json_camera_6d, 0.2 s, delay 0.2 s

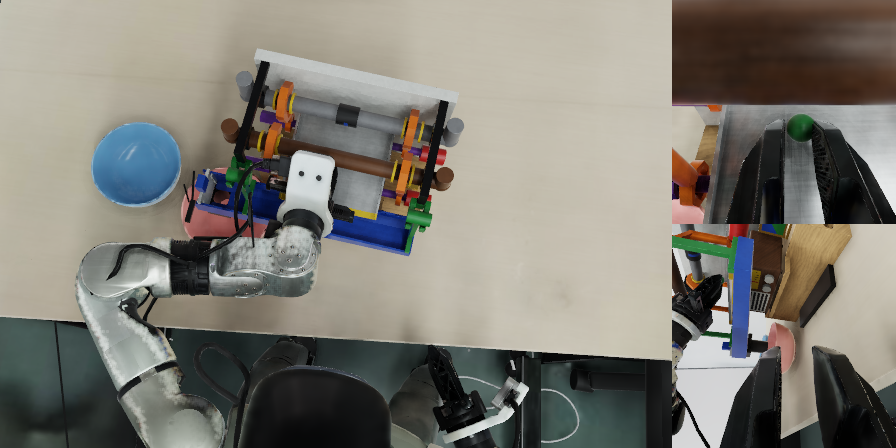R 127 170 823, -35 -87 36, 24 28 93, 17. L -13 -83 805, 21 -77 60, 97 22 -6, 15. Camera 940, 0 -26 -97
{"right": {"position": [0.127, 0.170, 0.823], "rotation": [0.904, -0.413, -0.109, 0.241, 0.283, 0.928], "gripper": 0.017}, "left": {"position": [-0.013, -0.083, 0.805], "rotation": [0.085, -0.598, -0.797, 0.974, 0.220, -0.061], "gripper": 0.015}}

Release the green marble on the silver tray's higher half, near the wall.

{"right": {"position": [0.126, 0.170, 0.823], "rotation": [0.904, -0.414, -0.108, 0.241, 0.283, 0.928], "gripper": 0.017}, "left": {"position": [-0.011, -0.093, 0.812], "rotation": [0.094, -0.596, -0.798, 0.971, 0.231, -0.058], "gripper": 0.000}}
